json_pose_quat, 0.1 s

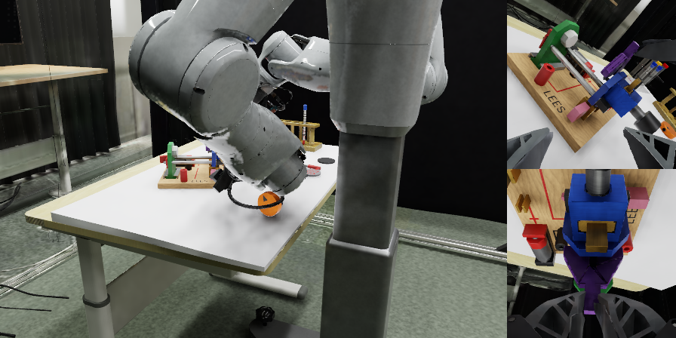R 406 -165 143, 64 32 -70, -45 89 0, 12. L 312 -66 85, 73 -62 -29, -37 -72 59, 54. Camera -139 736 389, 41 -85 -32, -90 -43 0
{"right": {"position": [0.406, -0.165, 0.143], "rotation": [0.377, -0.211, 0.897, 0.090], "gripper": 0.012}, "left": {"position": [0.312, -0.066, 0.085], "rotation": [0.375, 0.804, -0.015, 0.461], "gripper": 0.054}}

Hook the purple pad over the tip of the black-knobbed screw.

{"right": {"position": [0.406, -0.165, 0.141], "rotation": [0.377, -0.211, 0.897, 0.091], "gripper": 0.000}, "left": {"gripper": 0.055}}
